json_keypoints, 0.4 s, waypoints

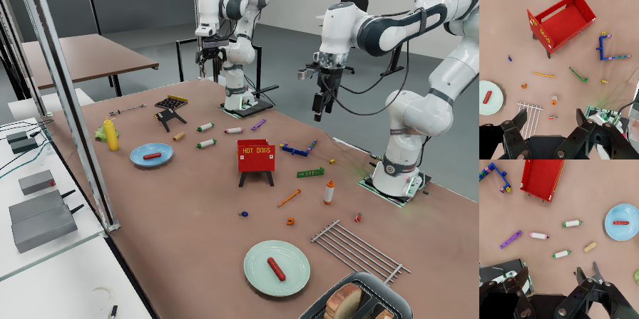R 293 -337 348, 1 0 -100, 97 -26 1, 84. L 291 340 350, 1 0 -100, -96 -27 -1, 84. Camera 1126 908 806, -53 -65 -55, -78 63 0
{"right": {"points": [292.2, -337.1, 468.5, 242.6, -323.9, 348.2, 343.0, -350.7, 348.8]}, "left": {"points": [290.4, 340.6, 469.8, 241.2, 326.5, 349.5, 341.4, 354.5, 350.2]}}

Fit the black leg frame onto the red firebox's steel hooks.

{"right": {"points": [296.6, -338.0, 486.5, 246.8, -325.1, 366.3, 347.4, -351.4, 366.8]}, "left": {"points": [306.4, 317.3, 468.1, 254.4, 304.5, 348.8, 356.4, 324.5, 347.5]}}
